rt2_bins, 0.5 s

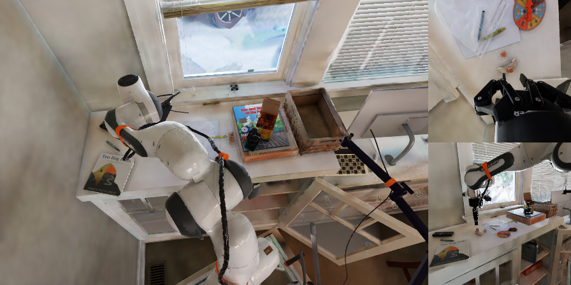R 640 76 93, 0 0 -100, -72 70 0, 46. Camera -27 113 1013, 47 -25 -84, -47 -88 0

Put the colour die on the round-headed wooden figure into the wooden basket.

0 128 128 101 128 128 175 123
